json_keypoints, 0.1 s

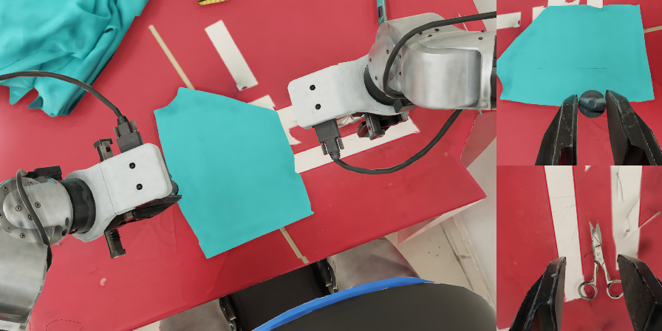R 227 -149 43, -3 13 -99, 99 -12 -4, 35. L 220 72 69, -1 -69 -73, -100 2 -1, 17. Camera 103 26 749, 16 -6 -99, -35 -94 0
{"right": {"points": [230.4, -164.4, 161.6, 199.8, -145.4, 43.8, 254.7, -151.8, 41.5]}, "left": {"points": [220.5, 154.0, 156.4, 201.0, 72.0, 69.0, 238.1, 71.3, 69.2]}}

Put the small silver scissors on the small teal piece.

{"right": {"points": [232.4, -166.8, 154.2, 199.0, -160.1, 34.9, 262.6, -157.9, 34.2]}, "left": {"points": [230.1, 116.3, 153.1, 215.2, 37.0, 63.5, 237.9, 36.2, 63.4]}}
